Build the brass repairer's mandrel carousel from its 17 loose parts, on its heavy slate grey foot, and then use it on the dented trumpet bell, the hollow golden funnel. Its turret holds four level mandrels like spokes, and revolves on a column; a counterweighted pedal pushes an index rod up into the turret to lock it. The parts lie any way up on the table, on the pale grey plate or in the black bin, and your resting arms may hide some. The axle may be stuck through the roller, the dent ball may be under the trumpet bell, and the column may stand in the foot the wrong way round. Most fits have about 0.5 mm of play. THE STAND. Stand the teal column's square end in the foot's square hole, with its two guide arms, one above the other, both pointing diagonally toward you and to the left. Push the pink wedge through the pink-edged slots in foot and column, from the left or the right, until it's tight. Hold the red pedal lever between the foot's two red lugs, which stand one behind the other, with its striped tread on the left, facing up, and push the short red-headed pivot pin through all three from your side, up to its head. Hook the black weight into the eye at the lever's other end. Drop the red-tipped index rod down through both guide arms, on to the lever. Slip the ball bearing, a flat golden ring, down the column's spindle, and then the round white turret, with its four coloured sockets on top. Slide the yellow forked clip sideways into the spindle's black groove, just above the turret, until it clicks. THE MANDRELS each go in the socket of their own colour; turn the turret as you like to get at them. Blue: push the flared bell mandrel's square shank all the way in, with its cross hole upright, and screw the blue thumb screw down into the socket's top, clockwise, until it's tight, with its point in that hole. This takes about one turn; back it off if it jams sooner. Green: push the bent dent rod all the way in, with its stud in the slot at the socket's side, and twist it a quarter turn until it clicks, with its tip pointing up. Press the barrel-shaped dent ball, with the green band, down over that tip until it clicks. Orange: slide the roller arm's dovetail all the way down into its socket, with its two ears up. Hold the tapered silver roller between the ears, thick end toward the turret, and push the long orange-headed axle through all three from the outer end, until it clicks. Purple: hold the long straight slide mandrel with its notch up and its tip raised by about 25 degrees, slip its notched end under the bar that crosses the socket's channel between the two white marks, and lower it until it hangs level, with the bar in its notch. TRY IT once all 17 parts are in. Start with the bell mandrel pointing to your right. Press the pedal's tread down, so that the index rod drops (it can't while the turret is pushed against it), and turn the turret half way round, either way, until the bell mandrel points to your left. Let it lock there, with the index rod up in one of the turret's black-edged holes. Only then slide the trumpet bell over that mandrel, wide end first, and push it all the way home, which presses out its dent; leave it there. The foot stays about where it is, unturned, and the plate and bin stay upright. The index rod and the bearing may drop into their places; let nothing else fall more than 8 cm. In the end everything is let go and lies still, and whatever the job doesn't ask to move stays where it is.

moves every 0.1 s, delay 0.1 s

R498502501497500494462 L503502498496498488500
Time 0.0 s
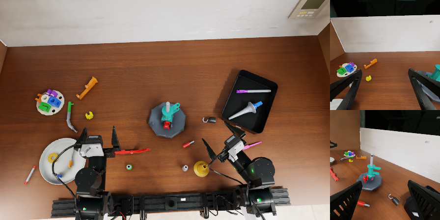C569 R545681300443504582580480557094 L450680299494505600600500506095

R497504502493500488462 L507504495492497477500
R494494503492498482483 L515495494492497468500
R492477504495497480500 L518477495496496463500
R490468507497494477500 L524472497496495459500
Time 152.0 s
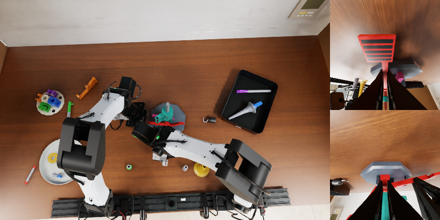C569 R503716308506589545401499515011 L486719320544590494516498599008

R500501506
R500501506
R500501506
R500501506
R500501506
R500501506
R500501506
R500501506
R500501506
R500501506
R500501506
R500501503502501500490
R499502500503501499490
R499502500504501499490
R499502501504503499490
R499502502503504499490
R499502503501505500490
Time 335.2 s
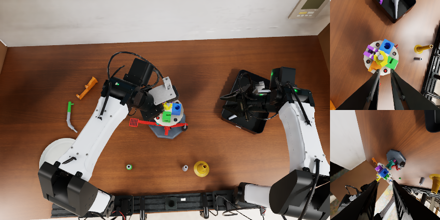C569 R555677321434568532535565433032 L499675314546587516538497408023

R577546499507521458500 L500461502531525488540
R573549498504522463500 L499477491533529490520
R567551495501522467500 L501492485532531493500
R553550494498519474500 L503504483531530496500
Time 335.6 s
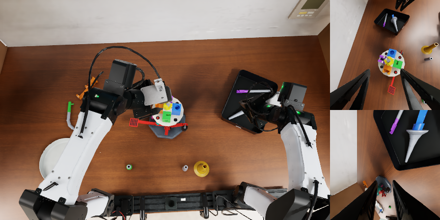C569 R577690323472580553544560433032 L497664316561572533521526406063

R541548495497516480500 L504509482531529497500
R526543498496511487500 L503511480529527498500
R516542500494508492500 L502511479527525499500
R507543499491505496500 L502511481525522500500
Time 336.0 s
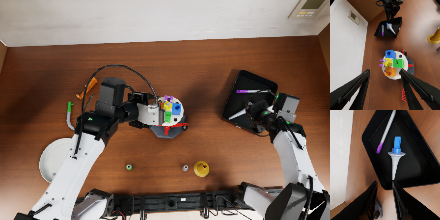C569 R587703325494581558546553429032 L496668312572559538499555416063

R502542498490503498500 L503510483523519500500
R500530497492502499500 L503509485520516500500
R499518496495501499500 L502509487517514500500
R500509497497501498500 L501509489513512500500
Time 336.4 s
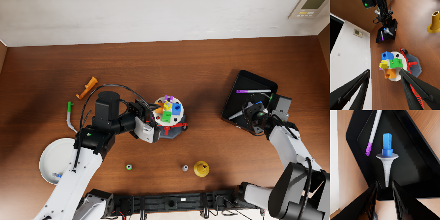C569 R589713325496585552544548424032 L496672307578550539487573433063

R500508497497501498500 L501510490509510500500
R500508497497501498500 L502506493506507499500
R499508497497501498500 L502502496504505499500
R500507497 L502499499502503499500
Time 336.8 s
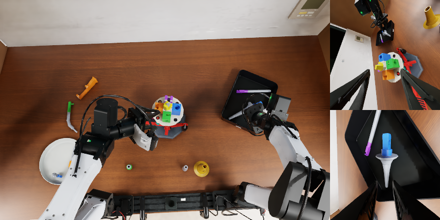C569 R589713325497586552544548424032 L495676304580547537482578441063

R500505497 L502499500501503499500
R501502499
hold
hold
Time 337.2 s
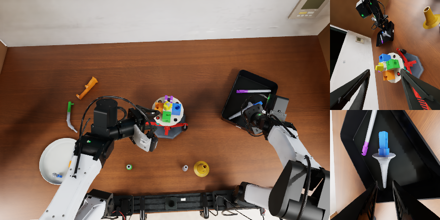C569 R589715324499587550544545423032 L495675304581546537481579442063

hold
L500501502
L500501502
hold
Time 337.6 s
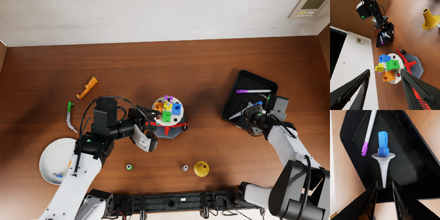C569 R589715324499587550544545423032 L496676304581546536481579442063

hold
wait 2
R499508506501499501500
R498515510
R497518508500500502500
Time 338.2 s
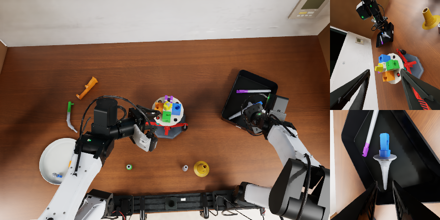C569 R589716326499586551545546423032 L496676304581546535481579442063

R496517505
R497513505500500502500
R498511505
R498510503
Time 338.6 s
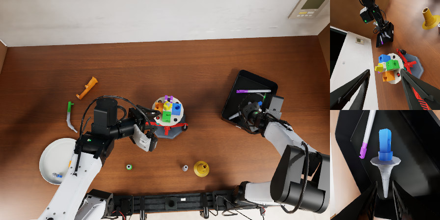C569 R589721329499586552544547424032 L496676304581546535481579442063

R498507501
R497506502501499501500
R498506503
R497509503
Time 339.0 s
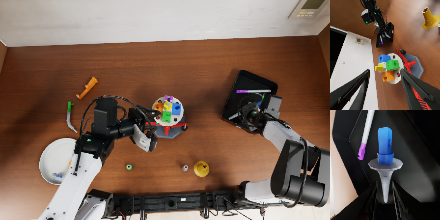C569 R589723330499585553544548424032 L496676304581546535481579442063

R497508502
R497505500
R498502500
hold
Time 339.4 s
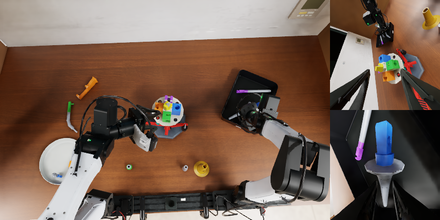C569 R588725331498585552544547424032 L496676304582546535481579442063

hold
R498501500
R498501500
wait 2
R499500499500500501468
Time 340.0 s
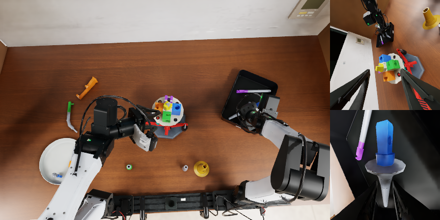C569 R588725331498585552544548424032 L496675304582546536481579442063

R499500499500500501468
R500500499500500501482
R500500499500500501482
R500500499500500501482
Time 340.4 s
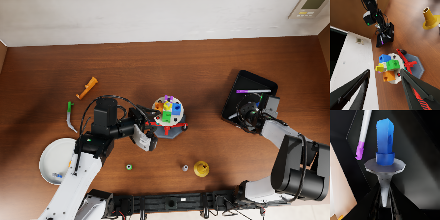C569 R588725331497585552544548424019 L496675304582546536481579442063

hold
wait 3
R499488492496500500490
R498476485492499500490
R500451494498495493490
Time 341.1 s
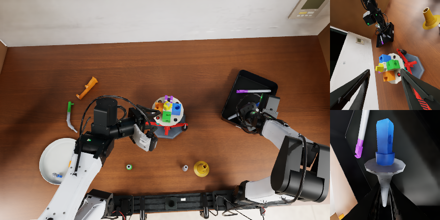C569 R587725328495587548544545422019 L496675304582546536481579442063

R504431513507490486490
R498416524515480477490
R489414521517472471490
R483431507514467467490
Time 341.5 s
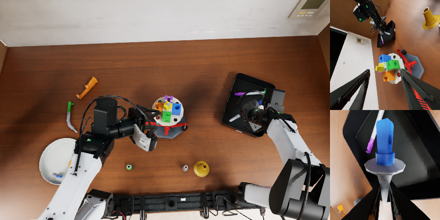C569 R583709325496589545556540427019 L496675304582546536481579442063

R483444500511466465490
R485456494508466465490
R487461493508466464490
R490463494509466464490
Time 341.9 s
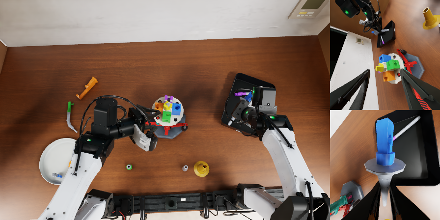C569 R574697321501586550587524456019 L496675304582546536481579442063

R491467492508466464490
R493473491507467464490
R494478490507467464490
R495482489507467463490
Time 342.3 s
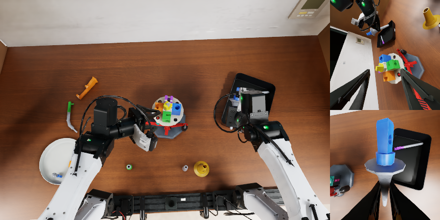C569 R568690318506582557600498493019 L496675304581546536481579442063

R496485489506468463490
R497486492507469463490
R497486494508469463490
R497486498510470462490
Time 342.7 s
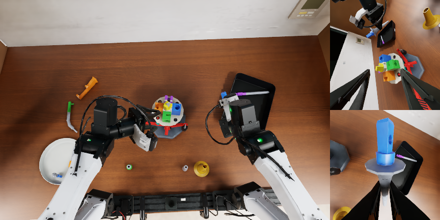C569 R564688314508577564591468527019 L496675304581546536481579442063

R496484501512470462490
R495484504513472462490
R494484506515472462490
R493485510517475462490
